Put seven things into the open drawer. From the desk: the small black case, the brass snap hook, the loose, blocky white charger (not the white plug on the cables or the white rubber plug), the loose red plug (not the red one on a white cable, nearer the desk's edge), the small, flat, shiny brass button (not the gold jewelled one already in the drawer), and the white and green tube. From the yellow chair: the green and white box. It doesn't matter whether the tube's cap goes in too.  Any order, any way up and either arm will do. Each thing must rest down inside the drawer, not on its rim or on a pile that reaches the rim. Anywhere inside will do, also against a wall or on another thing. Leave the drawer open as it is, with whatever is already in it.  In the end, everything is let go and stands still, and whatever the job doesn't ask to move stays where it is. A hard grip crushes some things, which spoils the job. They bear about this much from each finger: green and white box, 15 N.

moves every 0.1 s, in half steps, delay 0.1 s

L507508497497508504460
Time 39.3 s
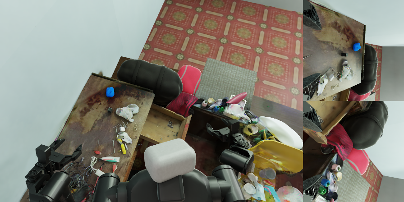C565 R594770339476559577595499530093e586759220 L399737300526557578595498470093e419747204

L511516494494514509460
L525536487488526516460
L536548483483538523476e489458445
L541558478478544526490e479440434
L538562473477548530500
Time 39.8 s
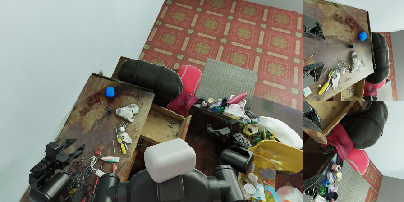C565 R594770339476559577595499530093e586759220 L405744298533568566586508449048e418742198

L544564475477550530500
L544566475475548530500e458424467
L546564475475550530500e446414474
L545564471475552530500
L545564473477550530500
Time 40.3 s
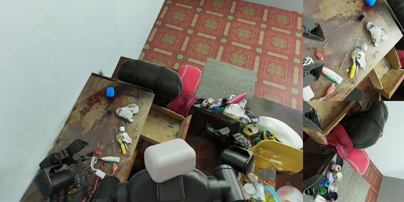C565 R594770339476559577595499530093e586759220 L415759292533587535552514416047e408725190

L547562473477550530500
L550562474477552530500e431422547
L550564474478552528500e426420568
L549564471479542524500
L547564471484534519500
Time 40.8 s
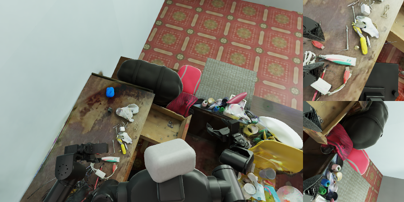C565 R594770339476559577595499530093e586759220 L425774287516598507509506401047e393708200

L539550478490520510500
L530536482493508503500
L514518491
L506506493
hold
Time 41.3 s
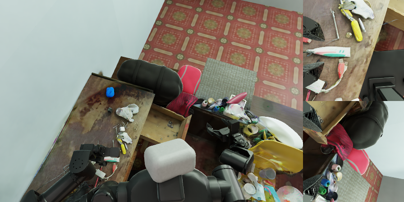C565 R594770339476559577595499530093e586759220 L432783283510599499496500400047e386703212

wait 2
L508520500
L516540501
L519558496
L518568494498502500500
L510552492
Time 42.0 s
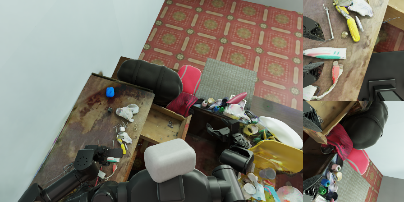C565 R594770339476559577595499530093e586759220 L435792284510599501496501400047e385702217

L504532493
L500514500
hold
hold
hold
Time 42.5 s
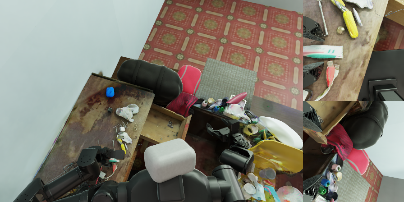C565 R594770339476559577595499530093e586759220 L436798283510599500496500400047e384701222

L500500500500500500460
L500500500500500500460
L500500500500500500464
L500500500500500500470
L500500500500500500470
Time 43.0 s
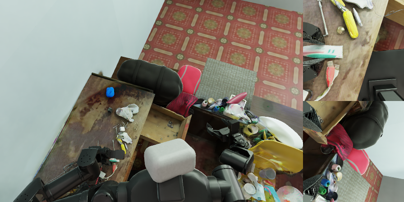C565 R594770339476559577595499530093e586759220 L436798283510599500496500400031e384701222

L500500500500500500470
L500482500
L500462500
L508428510502502500490
L517404516504504503490
L549416549505506505490
L581438572505510505490
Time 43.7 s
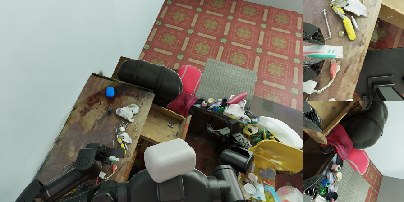C565 R594770339476559577595499530093e586759220 L439784284510600498496498400031e385700225

L591466582506516509490
L603482593506512511490e580400762
L627488606506512511490e615438761
L655492610505516507490e642474740
L668494607504516503490e653496696
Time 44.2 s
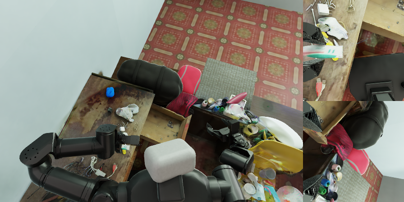C565 R594770339476559577595499530093e586759220 L457779302503600499491499400031e393682271

L644498594504512501490
L610504580503508505490
L609504576501508504490
L608508578501508504490
L608512578501508506490e629484546
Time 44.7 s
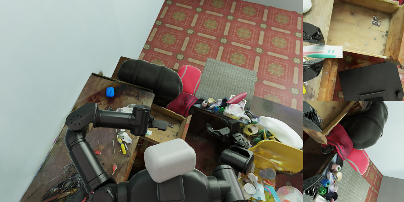C565 R594770339476559577595499530093e586759220 L490779324499600501481501402031e427682303

L599534572500510508490e631498536
L591548574504514511490
L561586550501516513490
L539614529501516515490
L504632509501514515490e551604499
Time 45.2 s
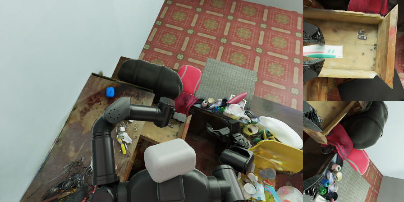C565 R594770339476559577595499530093e586759220 L512792342492600504469501405031e456686310

L492632500501514513490e517630487
L467634491496508507490
L456630495495506505490
L440612512
L436598515e472572476
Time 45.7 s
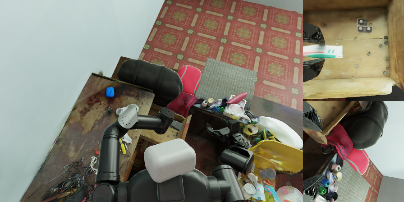C565 R594770339476559577595499530093e586759220 L507824345484599506460499409031e461710307

L447574509e470562477
L458558497
L479534502
L485522505
L492512500
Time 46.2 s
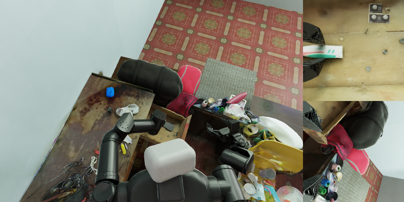C565 R594770339476559577595499530093e586759220 L497838347484598506460499408031e458721303

L496506497e491514494
Le491512494
L499504494
hold
hold
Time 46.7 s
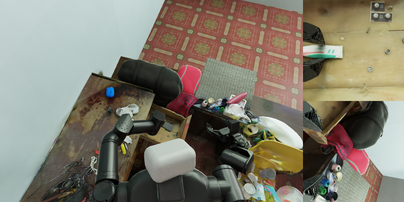C565 R594770339476559577595499530093e586759220 L496839347483598506460499408031e457723302

hold
L500498498500500500514
L502496500500500500508
L502490500500500500506
L502486500
L515470499e490498500
L530456494e495496503
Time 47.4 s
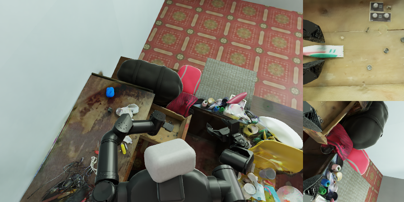C565 R594770339476559577595499530093e586759220 L496837347483598506460498409038e456721303

L557432483
L570410480
L573384485499502494500
L562374486498504491500
L537366498497504487500
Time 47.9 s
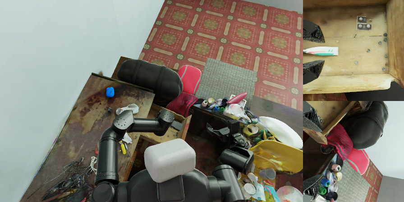C565 R594770339476559577595499530093e586759220 L509816342485599504460497408038e456714306

L520362500495504485500e444440513
L478370495495504483500e408446501
L454382484496504481500
L413414467495502485500
L395442457497502487500
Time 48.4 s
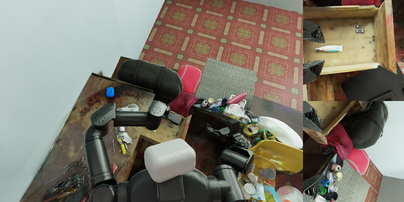C565 R594770339476559577595499530093e586759220 L506786338498600499456498410038e437699306

L378474448496502491500
L376486447498502491500
L372494447497502493500
L372496449497500495500
L372498449497500495500
